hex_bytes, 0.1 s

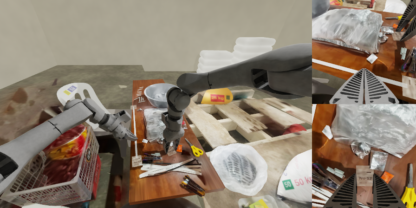R 82 586 453, -2 100 3, 90 0 43, 46. L -123 582 525, 52 82 24, 43 0 -90, 0. Base. Camera 601, 0 54 84, 100 0 0

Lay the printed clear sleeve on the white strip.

7F68027EF800800800A57800800800800800800FFF800800800
